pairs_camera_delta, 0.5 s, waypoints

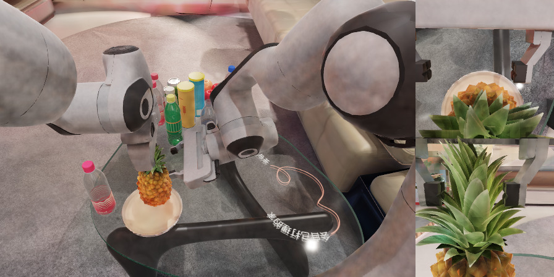R -94 65 741, -94 30 19, -6 -67 74, 78. L -145 39 700, 8 75 66, 7 66 -75, 48. Camera 760, 0 -75 -66

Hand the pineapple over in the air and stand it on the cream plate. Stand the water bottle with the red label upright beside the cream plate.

R: position x=+35 y=-6 z=-10 rotation rx=+0.1 ry=+5.5 rz=-6.7 grip=-1 | L: position x=-32 y=+35 z=+27 rotation rx=+0.2 ry=-0.2 rz=-0.2 grip=-9
